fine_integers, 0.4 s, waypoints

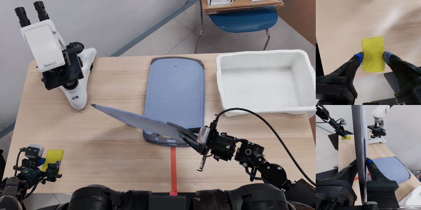R 228 -30 253, 39 88 -25, 92 -36 15, 7. L 187 435 87, 58 -11 -81, -18 -98 1, 51. Camera -3 1 994, 40 5 -91, -1 -100 -6
22768,-3013,25347,-16733,-12871,-14319,692,18728,43458,8720,29206,-2627,9439,5101

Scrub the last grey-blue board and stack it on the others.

21457,-2898,24667,-18082,-9874,-12079,0,18864,43293,8789,29232,-2557,9532,1001
